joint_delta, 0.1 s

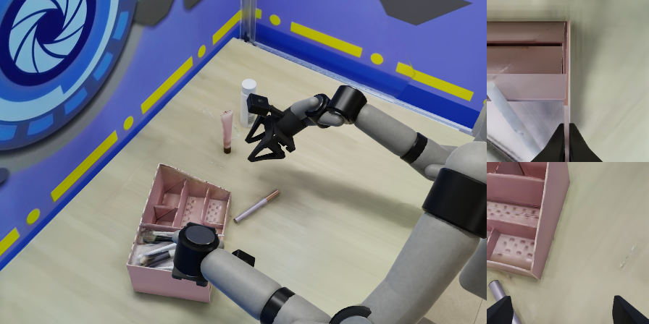R joints 12 -7 -16 -119 -42 58 -51, 526 -18 134, 57 50 -65, 59 -80 -10, 57. L joints -18 49 -14 -93 -63 -57 -67, 476 304 109, 16 5 -99, -37 93 -2, 2. Camera 119 726 1133, 31 -55 -78, -86 -51 1

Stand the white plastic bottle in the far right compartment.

R508524592474535429467501 L500500500500500500500498
